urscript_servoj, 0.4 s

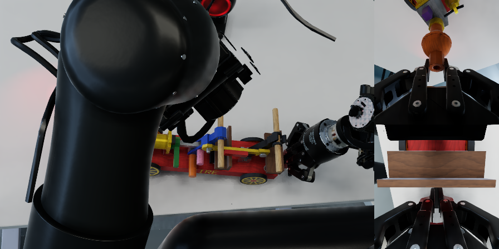R joints 77 -34 -30 93 59 -23 -18, 294 -182 35, 3 26 -97, 99 -11 0, 8. L joints -135 -2 50 -104 -59 31 38, 341 182 219, 31 39 -87, -78 63 0, 24. Camera 3 197 883, 41 -18 -89, -9 -98 16
servoj([1.3421, -0.6004, -0.5182, 1.6184, 1.0322, -0.3947, -0.3064]) # right
rq_move(231) # right
servoj([-2.3629, -0.0411, 0.8673, -1.8208, -1.0280, 0.5365, 0.6598]) # left
rq_move(184) # left

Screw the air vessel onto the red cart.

rq_move(255) # right
servoj([-2.4140, 0.0161, 0.9157, -2.0170, -0.7753, 0.4172, 0.4858]) # left
rq_move(255) # left
